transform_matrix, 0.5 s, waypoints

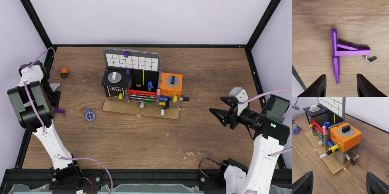R 215 -245 267, 66 65 -38, 71 -71 1, 61. L 311 455 52, -20 1 -98, -2 -100 -1, 36. Camera -178 25 979, 51 -1 -86, 0 -100 1
right matrix: 0.260 0.705 0.660 0.215 0.272 -0.709 0.651 -0.245 0.927 0.011 -0.376 0.267; gripper: 0.061
left matrix: 0.980 -0.024 -0.199 0.311 -0.022 -1.000 0.010 0.455 -0.199 -0.005 -0.980 0.052; gripper: 0.036

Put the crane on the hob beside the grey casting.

right matrix: 0.261 0.705 0.659 0.215 0.272 -0.709 0.651 -0.245 0.926 0.009 -0.377 0.267; gripper: 0.062
left matrix: 0.971 -0.036 -0.235 0.306 -0.036 -0.999 0.004 0.463 -0.235 0.004 -0.972 0.044
